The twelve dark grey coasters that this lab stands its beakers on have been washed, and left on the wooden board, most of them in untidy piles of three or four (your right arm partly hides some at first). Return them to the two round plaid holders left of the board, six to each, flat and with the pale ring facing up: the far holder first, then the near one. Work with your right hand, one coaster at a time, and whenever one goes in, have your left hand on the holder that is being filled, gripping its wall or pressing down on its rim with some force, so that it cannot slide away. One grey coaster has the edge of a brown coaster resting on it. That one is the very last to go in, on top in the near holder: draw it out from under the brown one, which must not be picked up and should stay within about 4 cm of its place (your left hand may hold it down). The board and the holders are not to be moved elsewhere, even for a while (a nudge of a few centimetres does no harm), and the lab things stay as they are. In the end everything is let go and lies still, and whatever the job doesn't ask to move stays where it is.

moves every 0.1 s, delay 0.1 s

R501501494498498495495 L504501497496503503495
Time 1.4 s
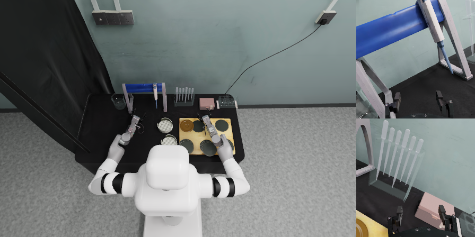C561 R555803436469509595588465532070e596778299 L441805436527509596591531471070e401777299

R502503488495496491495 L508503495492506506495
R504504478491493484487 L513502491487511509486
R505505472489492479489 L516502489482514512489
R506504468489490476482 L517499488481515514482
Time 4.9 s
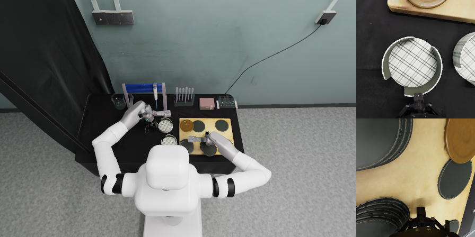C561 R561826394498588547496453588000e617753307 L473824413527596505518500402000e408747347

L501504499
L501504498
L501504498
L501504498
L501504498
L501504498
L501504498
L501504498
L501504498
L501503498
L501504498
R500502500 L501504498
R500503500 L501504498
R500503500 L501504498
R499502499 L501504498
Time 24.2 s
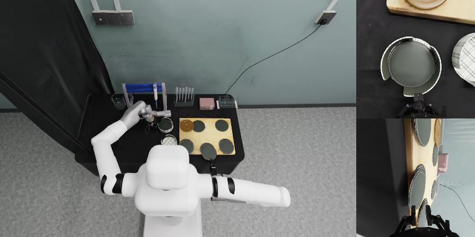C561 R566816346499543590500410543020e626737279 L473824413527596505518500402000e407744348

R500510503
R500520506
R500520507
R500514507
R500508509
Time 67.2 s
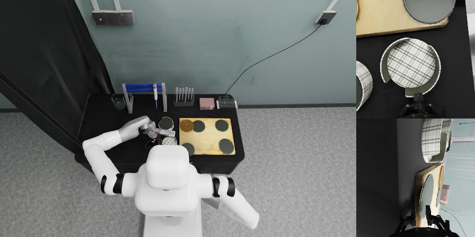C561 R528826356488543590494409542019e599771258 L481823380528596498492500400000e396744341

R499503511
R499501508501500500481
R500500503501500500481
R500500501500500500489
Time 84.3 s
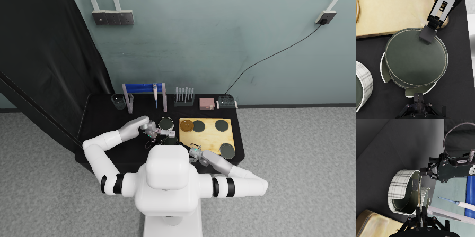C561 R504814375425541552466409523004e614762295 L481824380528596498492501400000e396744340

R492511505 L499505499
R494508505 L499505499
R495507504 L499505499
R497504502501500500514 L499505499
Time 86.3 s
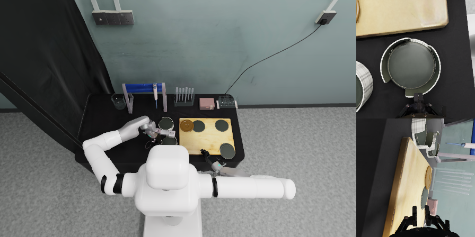C561 R554814361455540580481408535015e628726287 L481824380528596498492501400000e396744340

R563507482498517498500 L499505499
R562507482498517499505 L499505499
R563506483499517499505 L499505499
R558505484499516499500 L499502499
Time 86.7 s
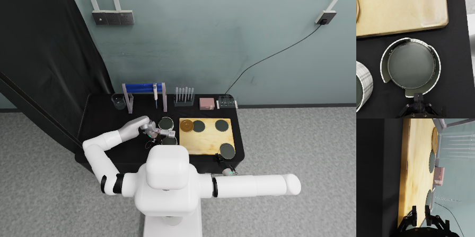C561 R579816355477541588491409540018e628717289 L481824380528596498492501400000e396744340

R554505485499515498500 L499500499
R539504488499510499500
R527503491499507499500
R514501496499503499500
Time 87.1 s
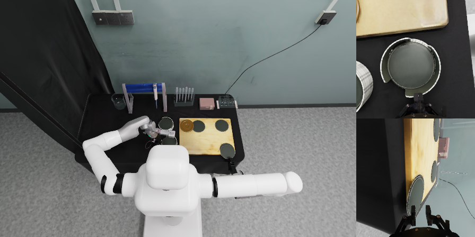C561 R598817350494542591497409541020e628715290 L481824380528596498492501400000e396744340

R504501498
hold
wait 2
R500511501
R500521503
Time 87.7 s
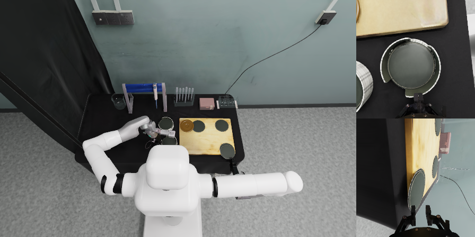C561 R600818349495542590497409542020e628715290 L481823380528596498492501400000e396744340

R500519506
R500512507
R500506510
R499503512
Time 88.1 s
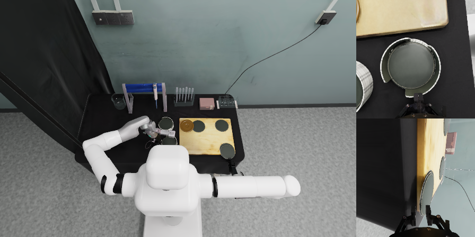C561 R600825350495543590497410543020e628721288 L481823380528596498492501400000e396744340

R499501514
R499501513
R500500508501501500480
R500498504501501500480
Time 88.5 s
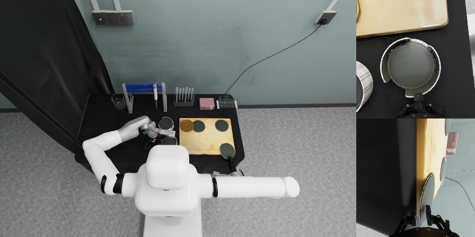C561 R600826354495543590497410543020e628723287 L481823380528596498492501400000e396744340

R500498501501500500489
R500498501500500500493
R500490501500500500493
R500482501500500500493
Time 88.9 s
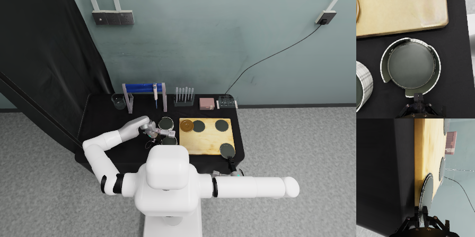C561 R600825355496542591498409542008e628722287 L481823380528596498492501400000e396744340

R499468502509499501493
R497458502517499502495
R474471503512493501500
R451485507506486500500
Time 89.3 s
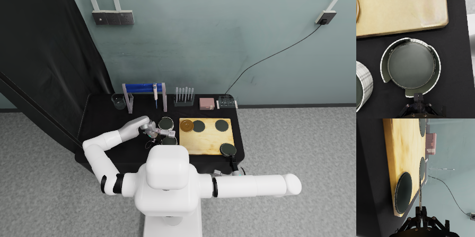C561 R598812356493529595498404529004e628718289 L481823380528596498492501400000e396744340

R439492511502483500500
R437495512500483500497
R435495513499483500497
R435495513499483500497
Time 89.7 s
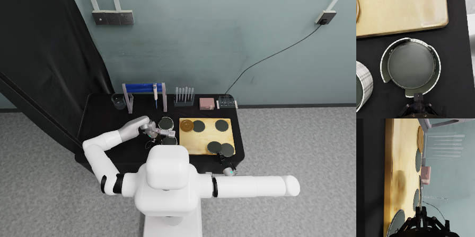C561 R577810359473528592491404526004e628720288 L481823380528596498492501400000e396744340

R435494514500482500497
R435494513500482500497
R435493514500483500497
R434493514500483500497
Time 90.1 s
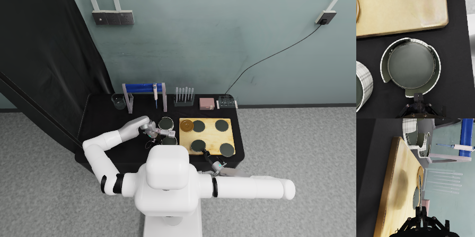C561 R547810364448532579481405526004e627730286 L481823380528596498492501400000e396744340

R434492515500482500497
R435492515500482501497
R439492516500484500497
R443494516500486499497
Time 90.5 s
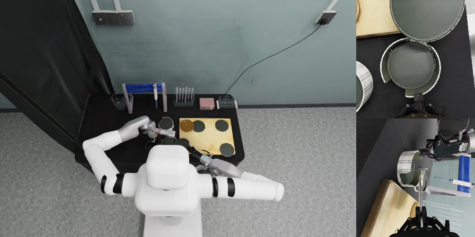C561 R521810368429535562474406523004e623746288 L481823380528596498492501400000e396744340

R458498515498491497497
R473502514497496496497
R487500509498499497497
R495498504
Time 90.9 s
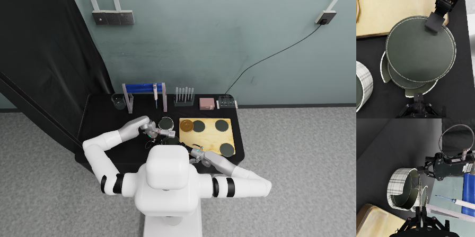C561 R506811373425541552467409523004e617758293 L481823380528596498492501400000e396744340

R499498501
hold
hold
R495505503 L499502499
R491512506 L499504499
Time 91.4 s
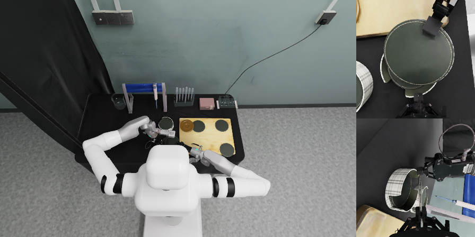C561 R505811374425541552466409523004e616760294 L481823380528596498492501400000e396744340

R490517507 L499505499
R489518507 L499505499
R491514506 L499505499
R493510505 L499505499
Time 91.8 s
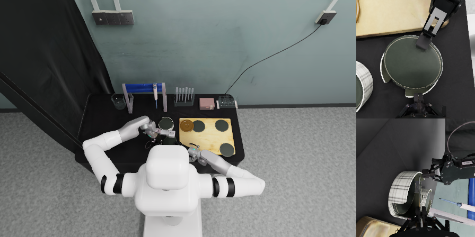C561 R502817376425541552466409524004e612765296 L481824380528596498492501400000e396744340

R497504503501500501514 L499505499
R498501501501500501513 L499505499
R500501499500500500510 L499505499
L499505499
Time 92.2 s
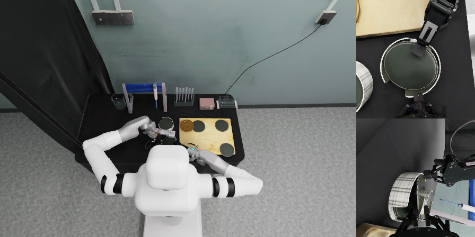C561 R500818378425540552467408523013e610767297 L481824380528596498492501400000e396744340

R510501493 L499505499
R519500487 L499505499
R530490483500501499500 L499505499
R536478481500503500500 L499505499
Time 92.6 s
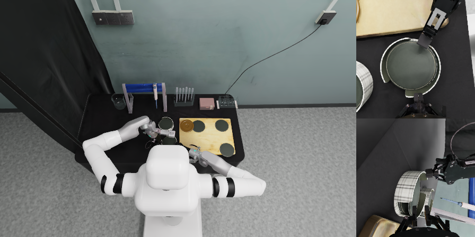C561 R504818375425540552467408523015e612764295 L481824380528596498492501400000e396744340

R551485483500510500500 L499505499
R564498485499516499500 L499505499
R570507484498519498500 L499505499
R569508484499519498500 L499505499
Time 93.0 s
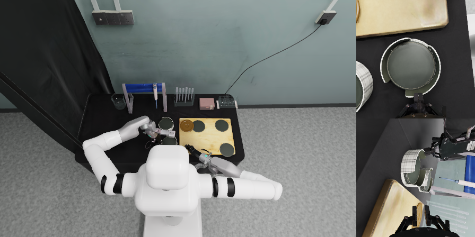C561 R527812369435539565472408528015e624744288 L481824380528596498492501400000e396744340

R568509483498519499500 L499505499
R569510482498519499500 L499505499
R569509483498518498500 L499505499
R569509483498518498500 L499505499
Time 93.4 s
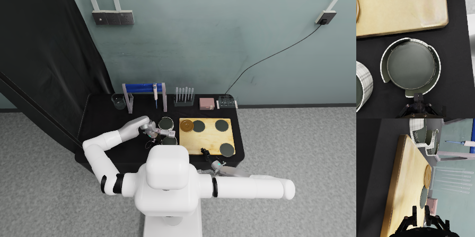C561 R554814363456540581482408535015e628727287 L481824380528596498492501400000e396744340

R569508484498519498505 L499505499
R569509484498519498505 L499505499
R565508485499518499500 L499502499
R562507486499517499500 L499500499
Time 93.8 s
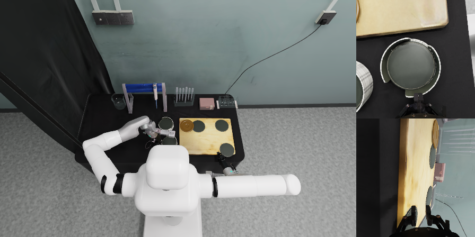C561 R582816357480541589492409540019e628718289 L481824380528596498492501400000e396744340

R546505489499512499500
R533503493499508499500
R516502497499504500500
R505501499
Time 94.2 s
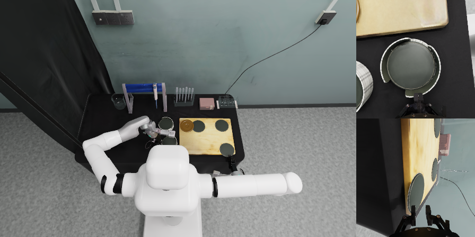C561 R599818353495542591498409542020e628716290 L481823380528596498492501400000e396744340

hold
hold
R500510501
R500521503
R500519505
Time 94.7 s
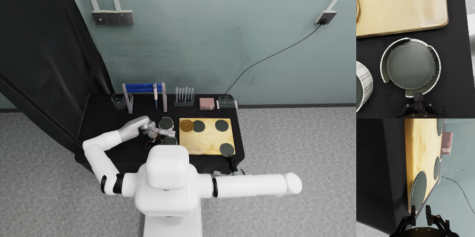C561 R600820353495543590498410543020e628716289 L481823380528596498492501400000e396744340

R500513507
R499506511
R499503513
R499501513
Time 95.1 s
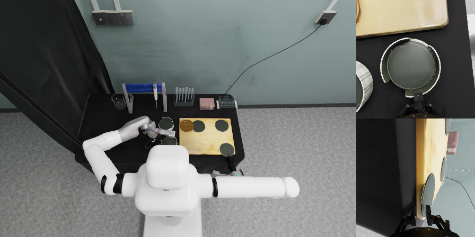C561 R600826356496543590498410543020e628723287 L481823380528596498492501400000e396744340

R499501512
R499500508501500500480
R499498504501500500480
R500498502501500500489
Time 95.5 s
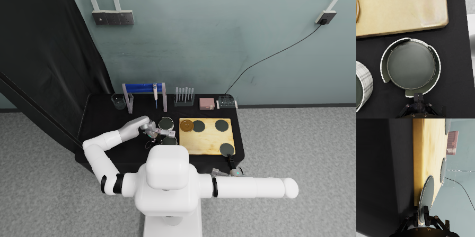C561 R600827359496543590498410543011e628724286 L481823380528596498492501400000e396744340

R500499501500500500493
R500490501500500500493
R500481501500500500493
R499467502509500500494
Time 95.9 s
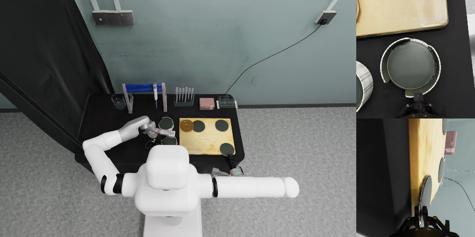C561 R600824360496542591498409542007e628723287 L481823380528596498492501400000e396744340

R498458502516500501495
R476470502512493501500
R455481505507487500500
R441490507502484500500
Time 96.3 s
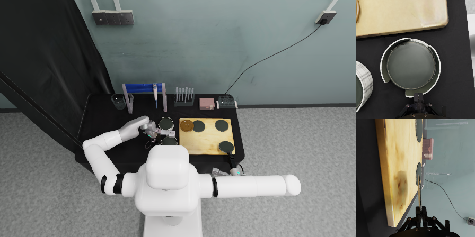C561 R593811361489527596496404527004e628719288 L481823380528596498492501400000e396744340

R436495508500482500497
R434495509499482500497
R435496510499482500497
R434495510500482500497
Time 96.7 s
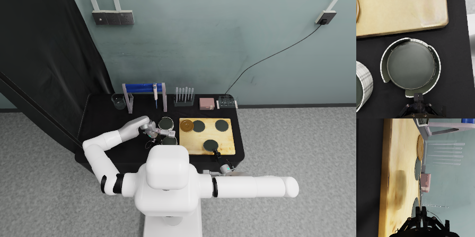C561 R567810364465529589488404527004e628724287 L481823380528596498492501400000e396744340

R434495510500482500497
R434494511499482500497
R434493512500482500497
R434492512500482500497
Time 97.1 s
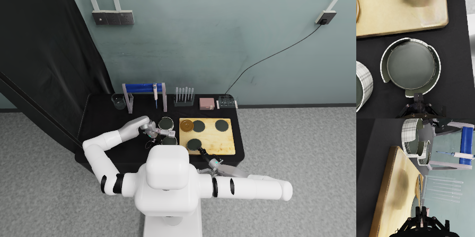C561 R540810367443533575479406525004e626734286 L481823380528596498492501400000e396744340

R434493511500483501497
R438493512500484500497
R441495512499485500497
R458499513499491498497
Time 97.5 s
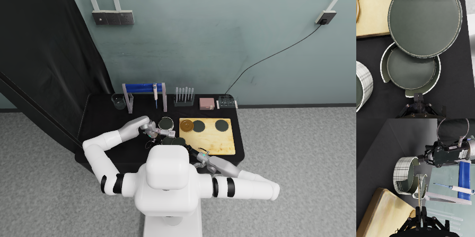C561 R515810370427535558472406522004e621751289 L481823380528596498492501400000e396744340

R473502513498496496497
R487502508499498498497
R494498504
hold
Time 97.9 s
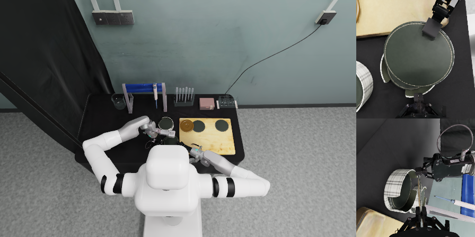C561 R505810374424539552468408522004e616760294 L481823380528596498492501400000e396744340

hold
hold
R496505503 L499502499
R493512506 L499504499
R491515507 L499505499
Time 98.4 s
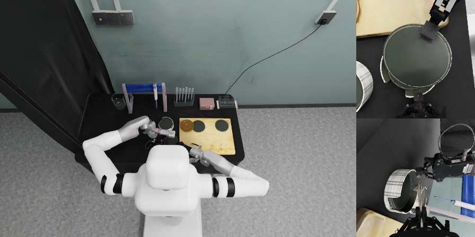C561 R504812375424539552468408522004e615761295 L481823380528596498492501400000e396744340

R491515507 L499505499
R492512506 L499505499
R494510505 L499505499
R497505502500500500514 L499505499
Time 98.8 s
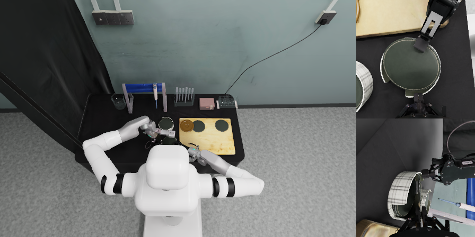C561 R501817377424539552468408522004e611766296 L481824380528596498492501400000e396744340

R499502501500500500512 L499505499
R500500500500500500510 L499505499
R501499500 L499505499
R509500494 L499505499
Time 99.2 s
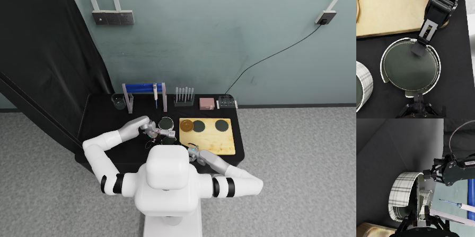C561 R501818378424539552468408522015e611766296 L481824380528596498492501400000e396744340

R518500488 L499505499
R528490484498502501500 L499505499
R534477484496504502500 L499505499
R535483497491512508506 L499505499
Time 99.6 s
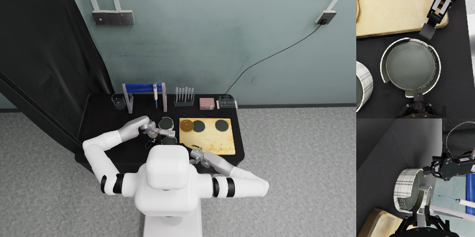C561 R508815373424538553470408524015e616760293 L481824380528596498492501400000e396744340

R533495509485520514506 L499505499
R532503514482522516508 L499505499
R532503515483522516505 L499505499
R532503516483522516507 L499505499
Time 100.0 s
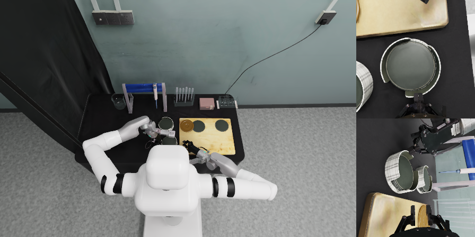C561 R521811376432535565499412547022e620752288 L481824380528596498492501400000e396744340

R532504515482522516505 L499505499
R533503516483523515507 L499505499
R533502516483523515505 L499505499
R534502516483523515508 L499505499
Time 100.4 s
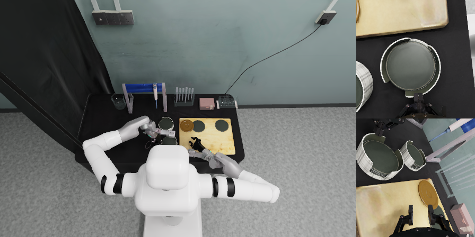C561 R534812383447538576538431561030e621751285 L481824380528596498492501400000e396744340

R536502518484523514505 L499505499
R537502519484524513508 L499505499
R539501519484524512506 L499505499
R540500520484525512509 L499505499
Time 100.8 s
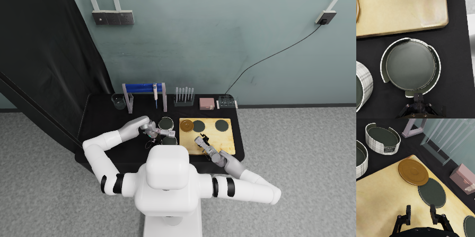C561 R547814389463546580567454558038e622750284 L481824380528596498492501400000e396744340

R541500522484525511506e495512497 L499505499
R542499523484525510510e491519500 L499505499
R545499525484527510507 L499505499
R546498527484527509510 L499505499
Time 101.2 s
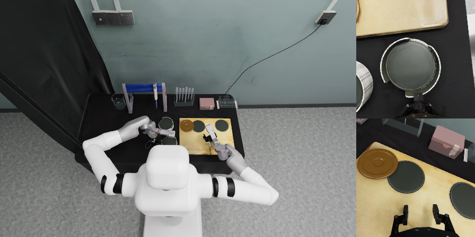C561 R566816397485564575593483533050e619755284 L481824380528596498492501400000e396744340

R546497528485527508507 L499505499
R545495528486525506510 L499502499
R541496526487523506506 L499500499
R532495522491518505506
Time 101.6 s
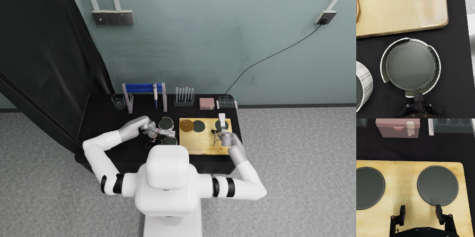C561 R583817404502578562600495503060e612765290 L481824380528596498492501400000e396744340

R523497517493513504500e496497527
R512498509496507502500e505490517
R508497505
hold
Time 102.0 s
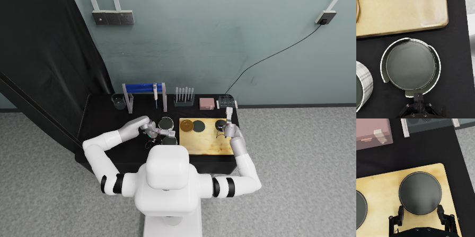C561 R593816410508585552599500484065e608767300 L481823380528596498492501400000e396744340

hold
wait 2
R502502512
R505503526
R507505544e493489538
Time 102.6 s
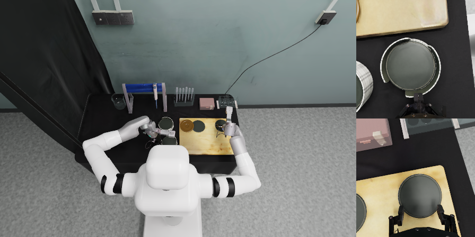C561 R594816412509585552599500484065e608767302 L481823380528596498492501400000e396744340

R509506556e489483549
R510513545
R505520529
R502520511
